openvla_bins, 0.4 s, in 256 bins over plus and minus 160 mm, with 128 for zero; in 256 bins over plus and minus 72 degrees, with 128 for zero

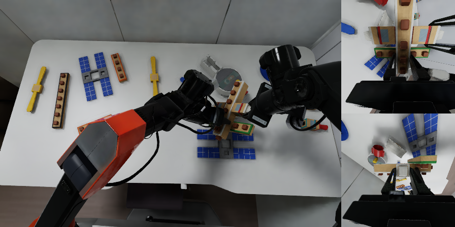R 222 -9 559, -13 17 98, -44 88 -21, 31. L 162 25 598, 80 23 55, 55 9 -83, 31. Camera 690, 0 -32 -95

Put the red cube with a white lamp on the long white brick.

126 127 133 127 128 127 0 128 128 129 128 129 128 0
